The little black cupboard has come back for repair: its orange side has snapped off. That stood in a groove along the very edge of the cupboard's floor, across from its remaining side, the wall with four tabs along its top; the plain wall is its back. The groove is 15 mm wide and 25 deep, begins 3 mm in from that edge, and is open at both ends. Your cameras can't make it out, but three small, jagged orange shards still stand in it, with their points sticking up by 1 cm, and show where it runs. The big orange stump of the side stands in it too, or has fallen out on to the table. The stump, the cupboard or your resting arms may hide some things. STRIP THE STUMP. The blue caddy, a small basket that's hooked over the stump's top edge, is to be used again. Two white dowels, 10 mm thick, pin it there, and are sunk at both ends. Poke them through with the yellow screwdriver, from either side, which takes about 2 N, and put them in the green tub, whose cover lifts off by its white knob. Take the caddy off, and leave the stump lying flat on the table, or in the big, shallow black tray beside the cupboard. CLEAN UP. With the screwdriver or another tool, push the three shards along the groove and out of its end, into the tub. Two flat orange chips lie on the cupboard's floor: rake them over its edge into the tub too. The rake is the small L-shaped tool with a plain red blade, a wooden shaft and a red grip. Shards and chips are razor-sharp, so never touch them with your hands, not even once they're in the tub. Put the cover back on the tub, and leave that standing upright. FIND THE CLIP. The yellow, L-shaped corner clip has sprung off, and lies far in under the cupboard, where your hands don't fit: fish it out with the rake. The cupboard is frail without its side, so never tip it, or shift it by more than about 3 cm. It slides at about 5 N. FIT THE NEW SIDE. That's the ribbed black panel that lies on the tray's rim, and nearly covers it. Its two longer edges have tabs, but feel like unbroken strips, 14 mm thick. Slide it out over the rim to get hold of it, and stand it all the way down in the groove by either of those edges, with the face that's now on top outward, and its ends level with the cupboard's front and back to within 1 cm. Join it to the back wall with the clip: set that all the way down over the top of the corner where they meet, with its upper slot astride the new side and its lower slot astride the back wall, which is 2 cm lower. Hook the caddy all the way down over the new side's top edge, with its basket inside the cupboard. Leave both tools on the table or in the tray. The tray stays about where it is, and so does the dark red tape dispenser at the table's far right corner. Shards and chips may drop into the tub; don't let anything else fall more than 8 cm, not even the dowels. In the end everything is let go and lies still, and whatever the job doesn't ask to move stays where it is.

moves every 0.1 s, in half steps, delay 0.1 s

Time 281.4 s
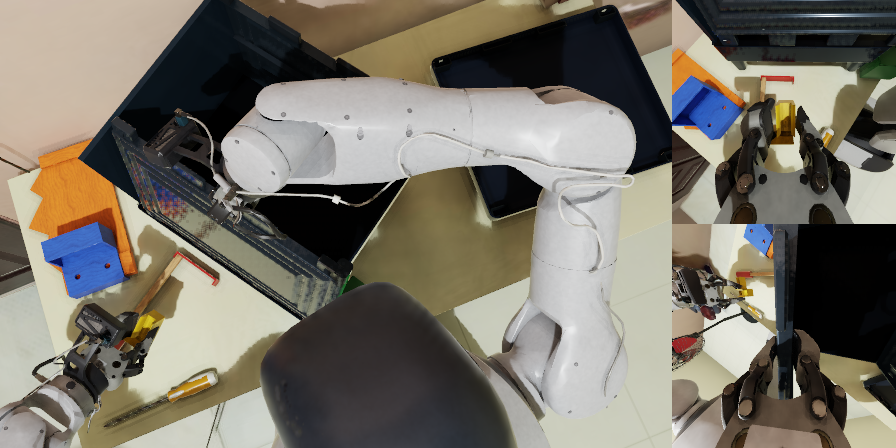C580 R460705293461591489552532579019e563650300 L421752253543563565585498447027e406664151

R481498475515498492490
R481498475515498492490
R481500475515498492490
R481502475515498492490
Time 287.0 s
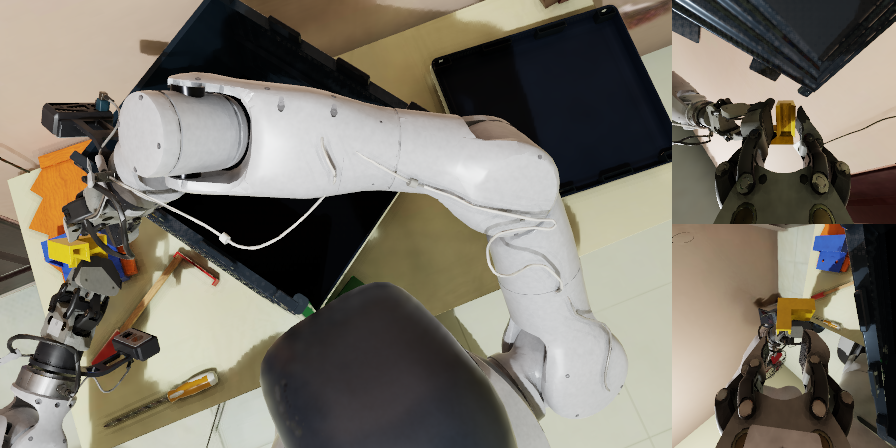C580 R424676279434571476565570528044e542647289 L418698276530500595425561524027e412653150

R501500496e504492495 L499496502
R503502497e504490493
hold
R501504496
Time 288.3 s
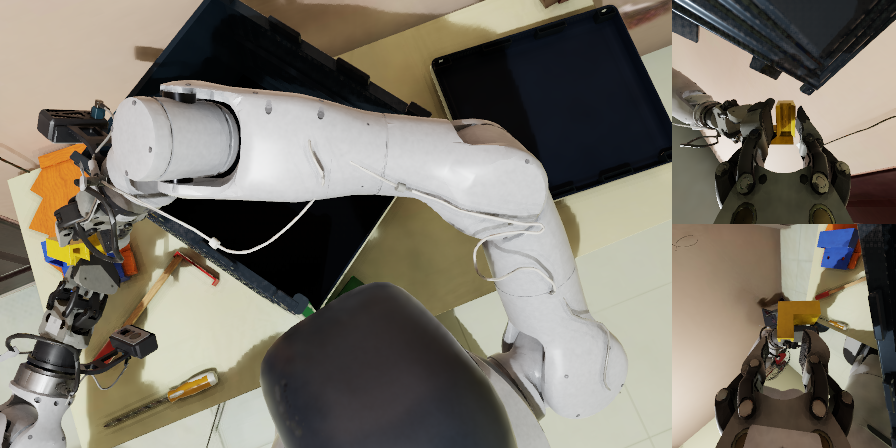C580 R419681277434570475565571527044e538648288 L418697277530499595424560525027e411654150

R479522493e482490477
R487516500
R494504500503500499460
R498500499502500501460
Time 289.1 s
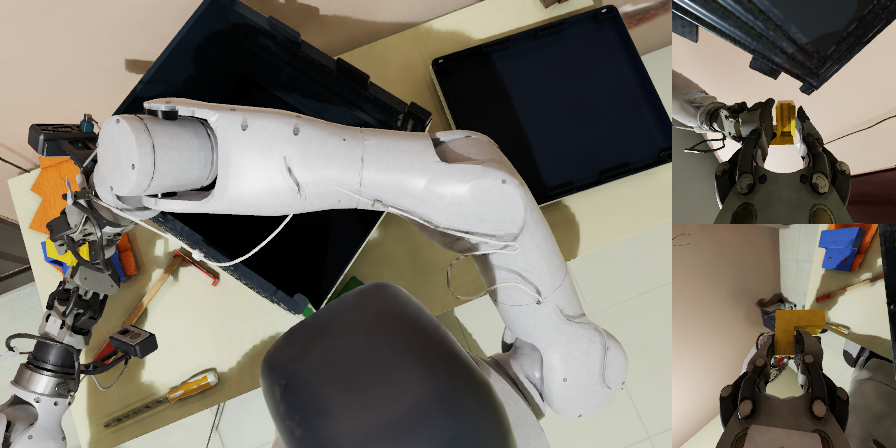C580 R416685276434571475565571527027e535648285 L418697276530499595424560525027e411654150

R500498500
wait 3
L500500500500500500516
L500500500500500500516
L500500500500500500514
hold
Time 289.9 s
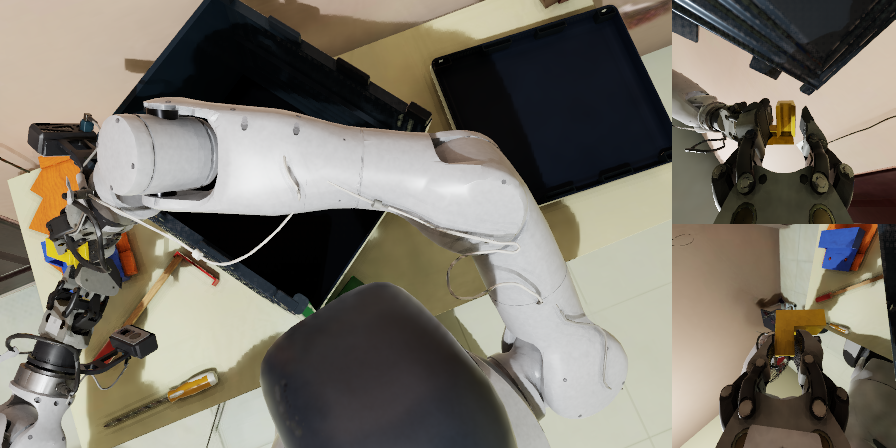C580 R416684276434571475565571527027e535648285 L418697277530499595424560525040e411654150

hold
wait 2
L494500479
L486500458
L479504447
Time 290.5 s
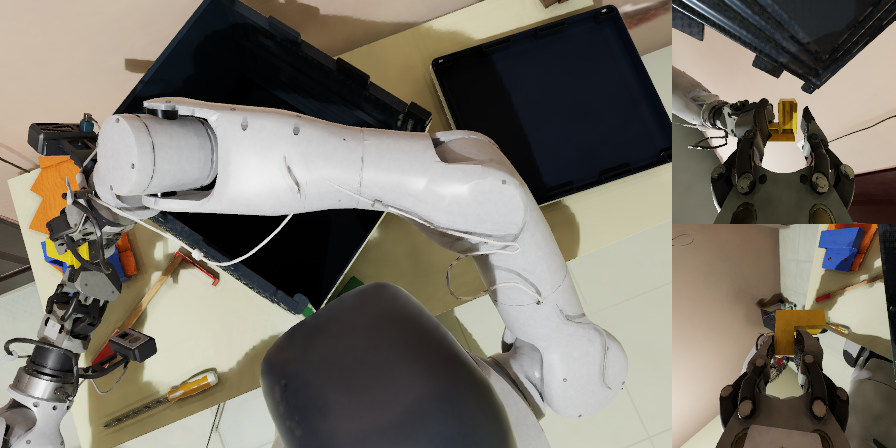C580 R416684276434571475565571527027e535648285 L418697274531498595424560526041e412653150

L480504445
R506486506517486512490e517478493 L456554473499482479486
R511474512534470524490e533470496 L434604502499466458486
R520470523541466528490 L429634511498460447491
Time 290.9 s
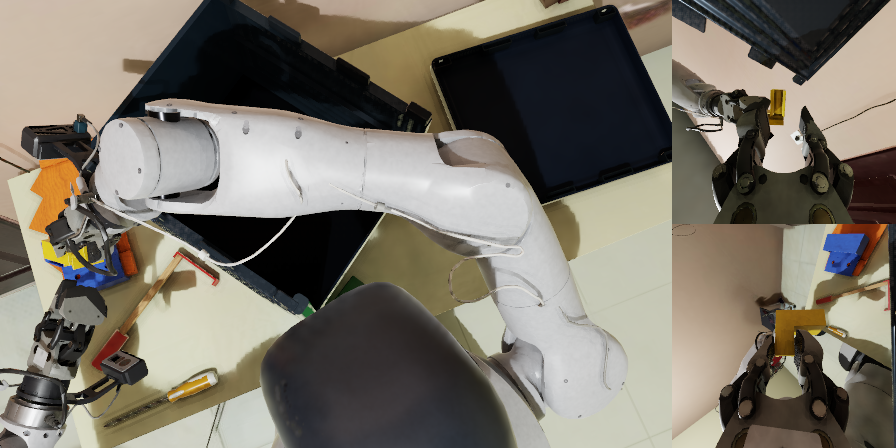C580 R416683276432569475558572538027e537647285 L411703267523496597428567520033e414654147

R519470525540466527490 L431632511500460448500
R517474524540468526490 L434630517500460448500
R514476528541472524490 L438632522503460446500
R511484539544482519490 L448620532503462451500
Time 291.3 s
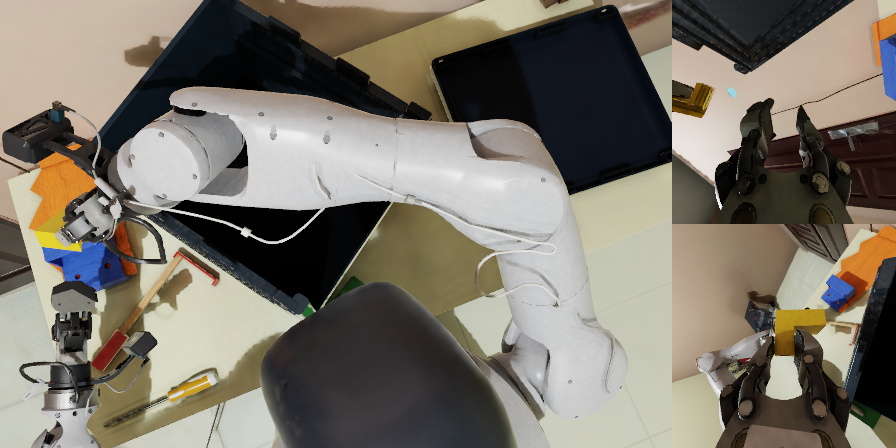C580 R418677280425561477531564570027e544642285 L396729270492493599454589503028e405681147

R504490552548494515490 L455614536502466454500
R496500566553508513490 L464596535503470459500e544658501
R492510577554516509490 L466586533502472463500e553644506
R491516579554522507490e498486480 L466574521502474467500
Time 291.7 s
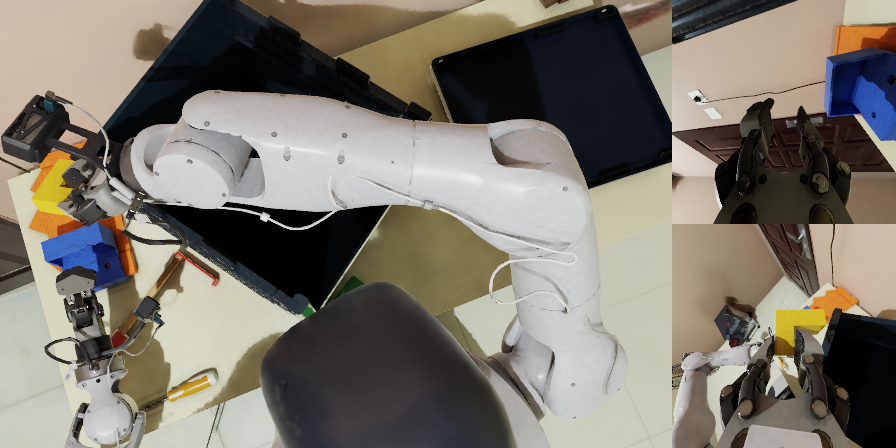C580 R418675292418558497524538589027e547639283 L388751277468499595483599496028e409712148

R490518577554524507490e490490480 L472566521502478473500
R492530552542524501490 L480556517502484482500
R493544535529528495490 L490554511500490487500
R493548515515526492490 L494542504499496496500
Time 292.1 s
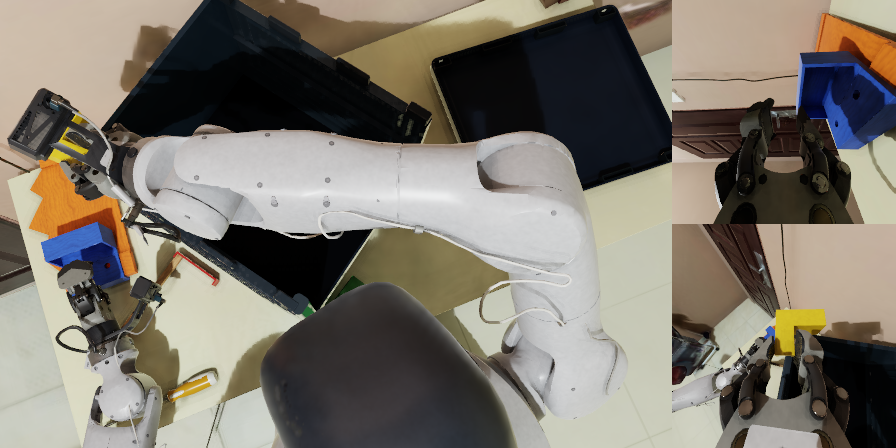C580 R416680307421550535543506590027e544637278 L382764281454504589501600496028e416727152

R495550503507524492490 L499530502
R496538499504518495490 L500516500
R497526497503512497490 L502508501e509510499
R498512499 Le507508498
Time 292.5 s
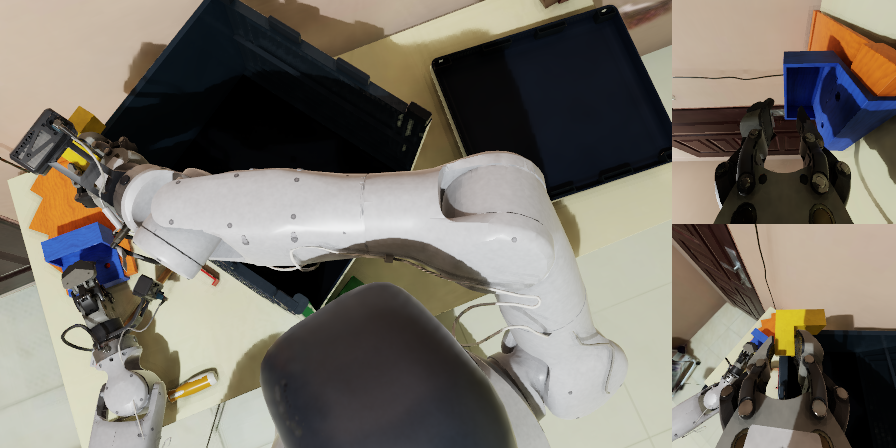C580 R416687307428552546555501584027e538638275 L382768281454504589502600496028e417730153

R498504499e497508510 L501504498
Re501506511 L501504498
hold
hold
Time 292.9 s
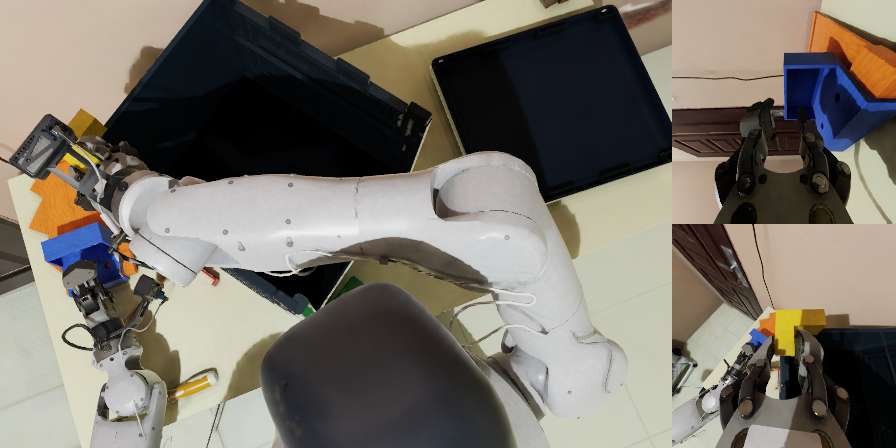C580 R415688307429552548556500583027e537638275 L382768281454504589502600496028e418731153

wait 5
R501504498
R499508497
R499512496
R502512494
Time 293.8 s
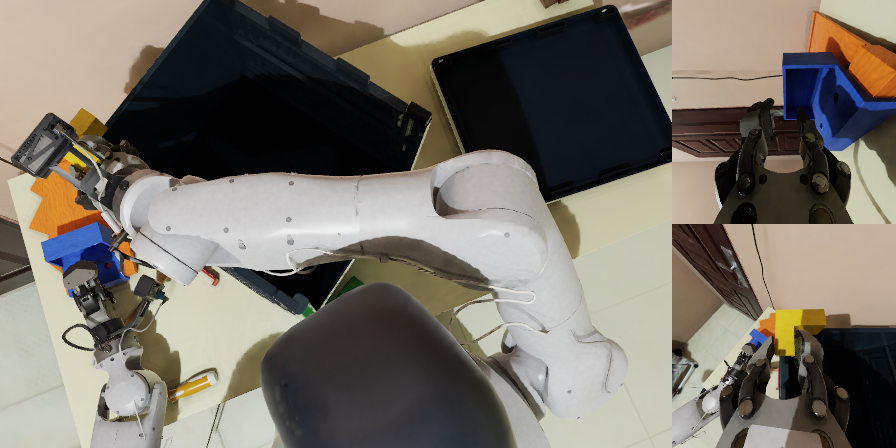C580 R415688307429551548556501583027e537639275 L383768281454504589502600496028e418731153

R502512494
R499512496
R501512496500498500490e501510515
R501512496e501508515
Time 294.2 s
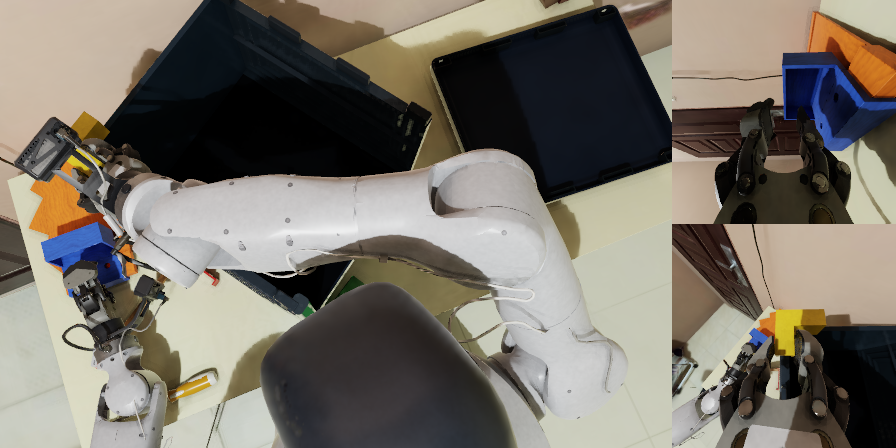C580 R415690307429551548556501583027e537639276 L383768281454504589502600496028e418731153

R501514496
R501512498
R501514498
R500510500
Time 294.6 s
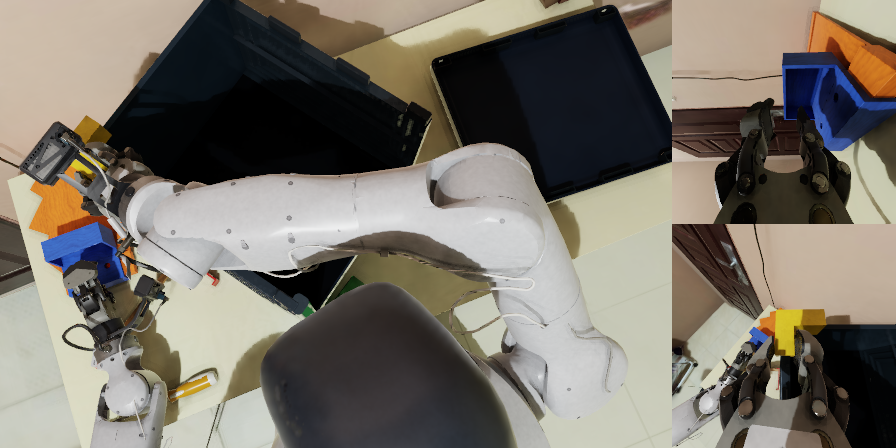C580 R415692306428551547555501583027e537640278 L383768281454504589502600496028e418731153

R500512500
R502512501
R503516499
R502512501
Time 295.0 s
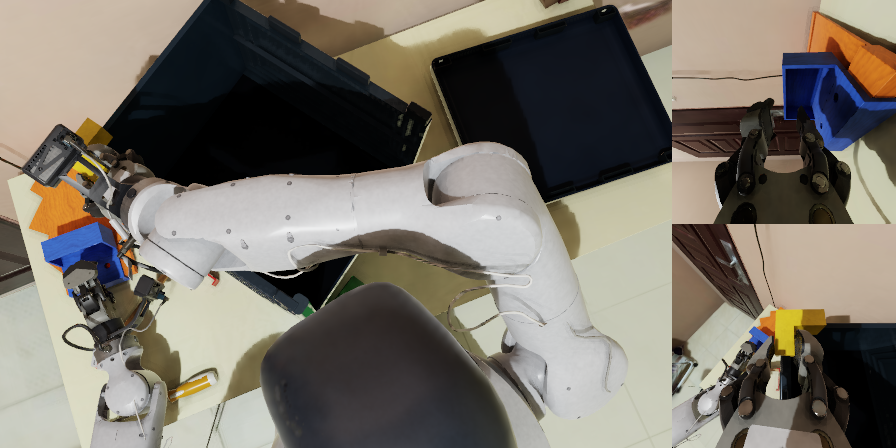C580 R415694306428551547555501583027e537641278 L383768281454504589502600496028e418731153

R502512501
R502514501
R502516501
R502514501
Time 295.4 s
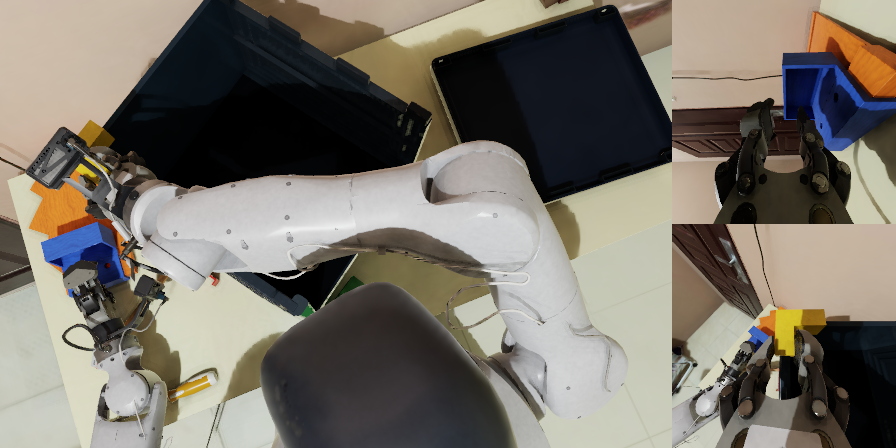C580 R415696306428551547555501583027e537642279 L383768281454504589502600496028e418731153

R502512501
R502514501
R502514501
R502514501
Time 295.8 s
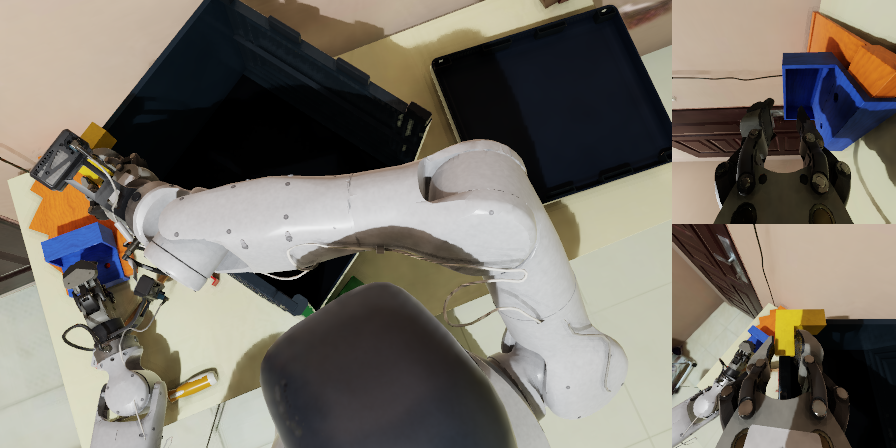C580 R415697306428551547555501583027e536642280 L383768281454504589502600496028e418731153

R503512499
R503512499
R500500500500500500490
hold
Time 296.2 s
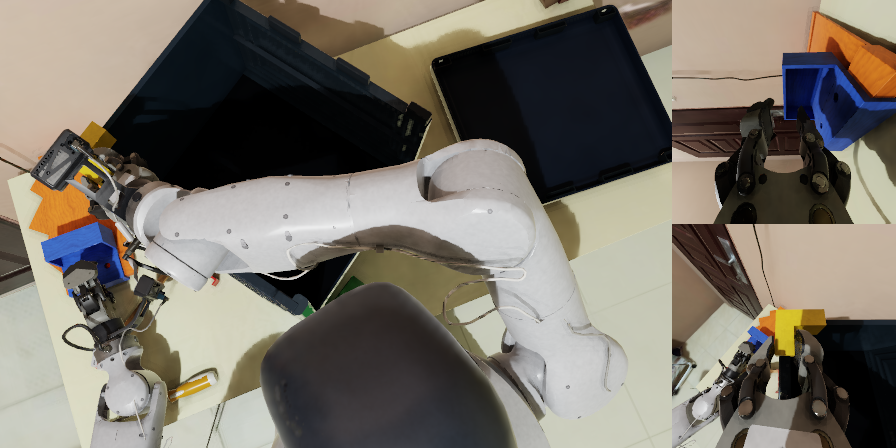C580 R415698306428550547555501583027e536643280 L383768281454504589502600496028e418731154

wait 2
R500502500500500500518 L486500525
R500502500500500500518 L472500548498502499500
R500502500500500500516 L470494555
L473494550
L484498537
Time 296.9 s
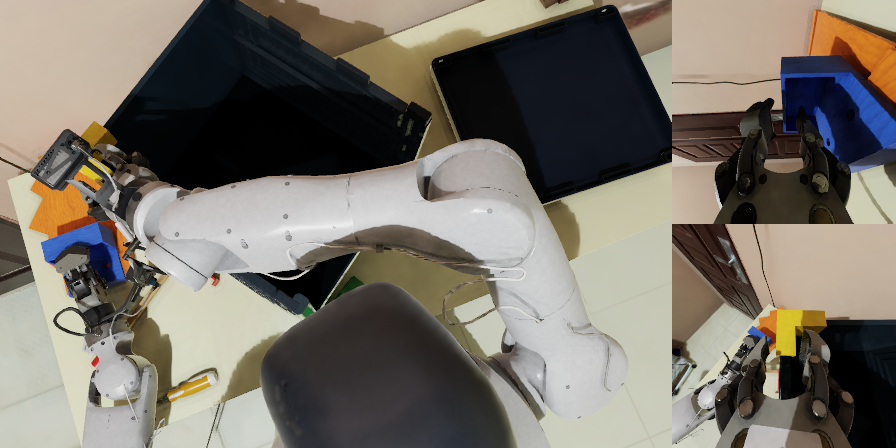C580 R415698306428550547555501583044e536643280 L378769289455506589502600495028e418734159

L490498524
R518464489 L496498511500500500471
R535430477 L500498506500502500471
R560422511501484503500 L501498503500502500484
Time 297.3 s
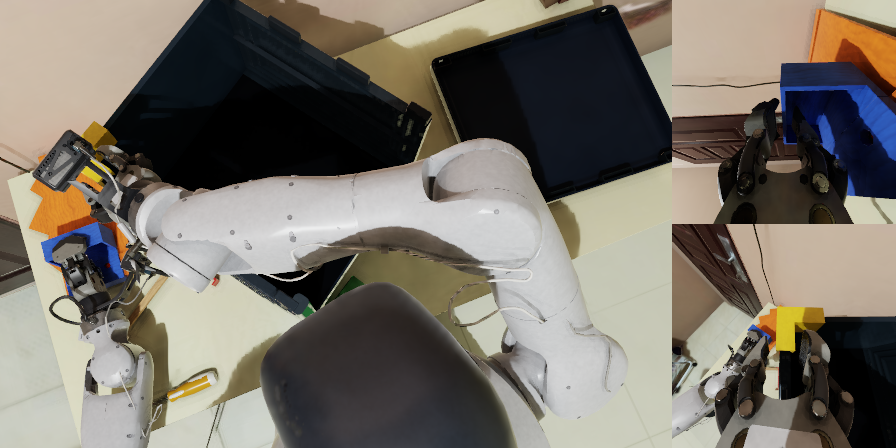C580 R417695305428551547555501583044e540641280 L376769293455505589502600495010e418736163

R581442547501466503500 Le507506498
R607464591500460500500 Le507506498
R612472603498456499500
R605480603497460501500e616542565 L497486510490500497496
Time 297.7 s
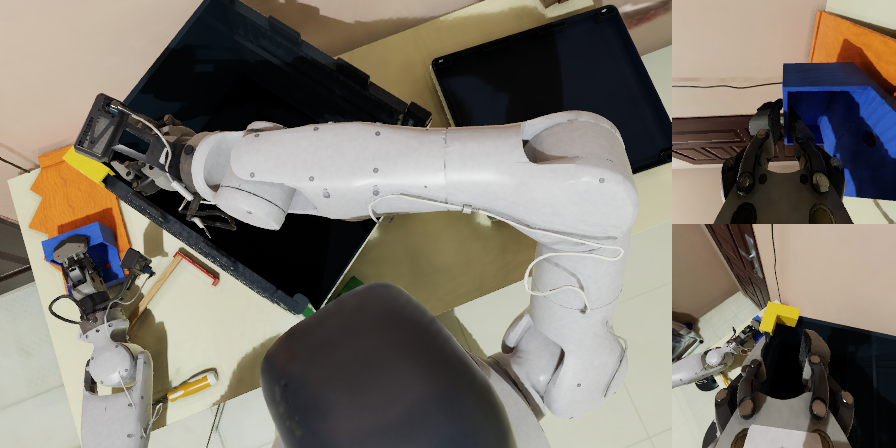C580 R432685312418551525530501595044e560637286 L376769293455505589502600495004e418736164

R595482596497464501500e589552558 L493472517479500493496
R579488580496468501500 L491456522478500491496
R568486575497474501500 L490446526480500491496
R553490557499480502500 L504458487492500498496
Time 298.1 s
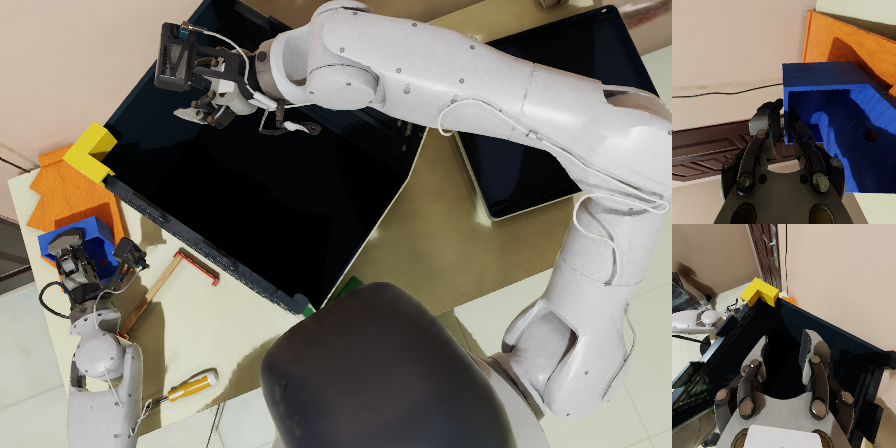C580 R450682328414552501502502600044e576645296 L375766296456522587508598479005e415733163

R543492550499484502500 L518470449
R529496533500488500500 L528494427503502503496
R521498526500494500500 L528492431e509472432
R509500511 L522488444e507472446
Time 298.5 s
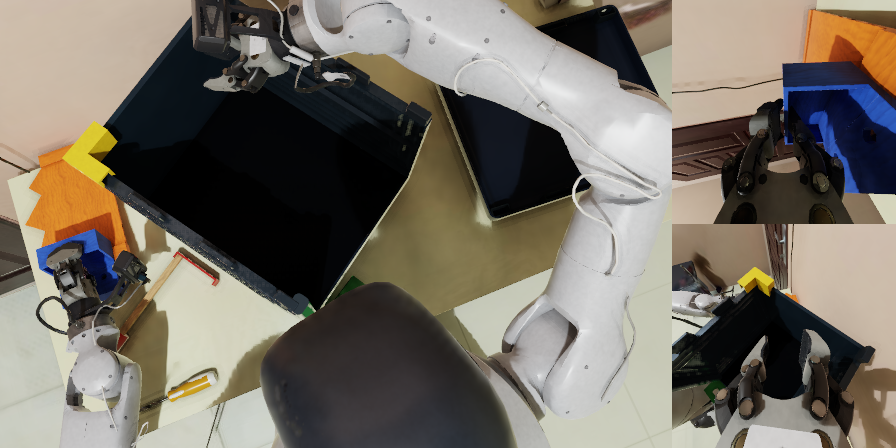C580 R457680335414551491490502600044e578649299 L378761286456522587508597479004e414727155

R503500505 L517480455499500497496
L510480470
L507482483
L504490493
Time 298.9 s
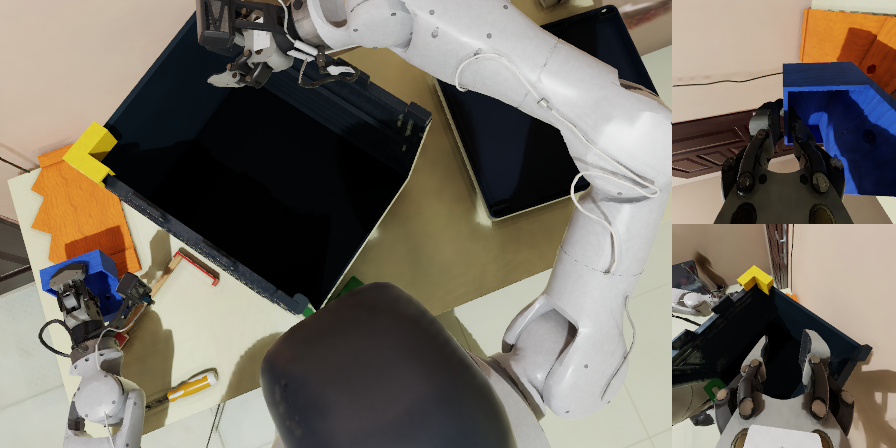C580 R458680336414551490490502599044e579650299 L381759278456524587509597478004e414721148

L503492499
L500494500
L499494502
L499494502
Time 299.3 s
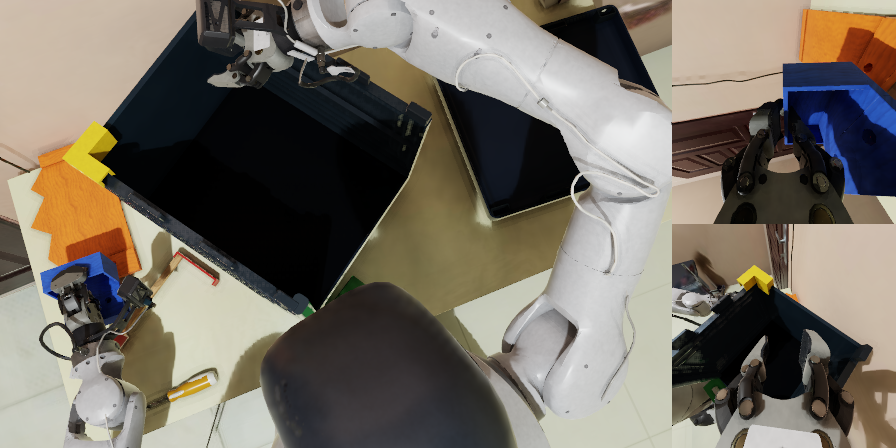C580 R458680336415551490490502599044e579650299 L382758277456523587509597478004e414720147

L499494502
L499494502
L499494502
L499494502
L499494502
L499496502
L499496502
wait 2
R522502511500494500500 L511444506496504499496
R543504522500488500500 L522388511494508498496
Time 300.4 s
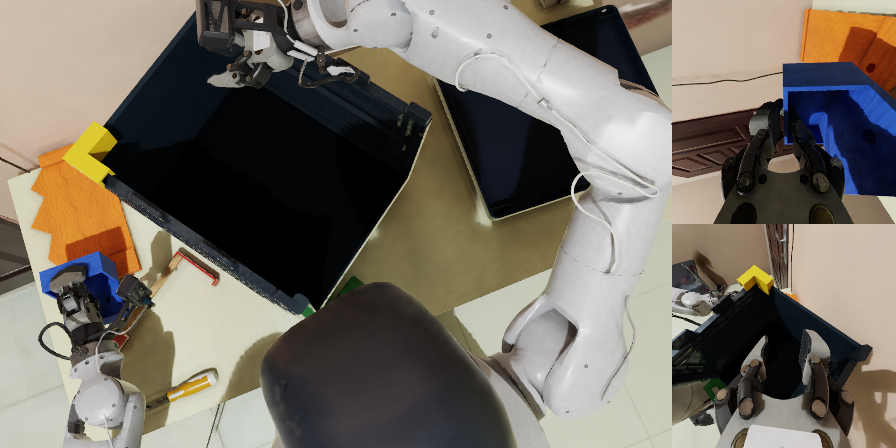C580 R458680336415551489488502599044e579650300 L382757277457525587509597477004e413718147

R554504536499490502500 L530350518497514501496
R552506536497490501500 L535360515494516500496e477428495
R541506528498492499500e515534519 L539364517489520501496e481432500
R534504526499494502500e513534519 L543362518490522499496
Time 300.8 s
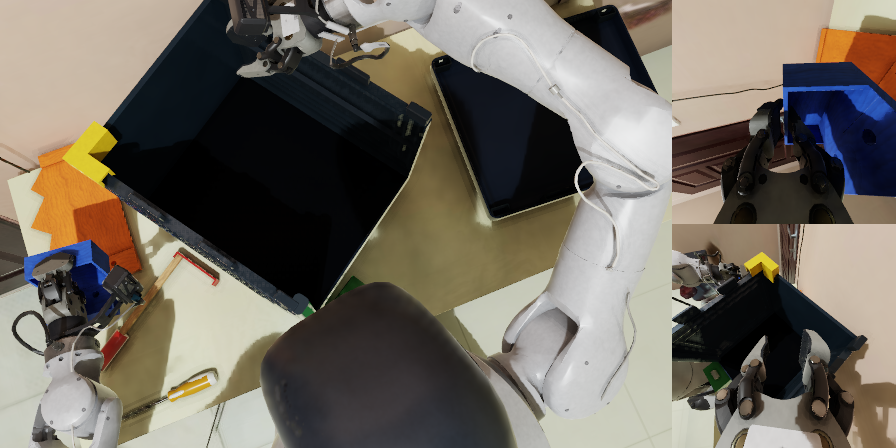C580 R469682341417552481479502598044e581654302 L389728281468532589509595469004e407700146

R520498515499496504500 L548362520487524500496
R517502514497498501500 L553362523485528501496
R508500507 L560366523482532505496
R504502506e505522510 L560378521477534507496
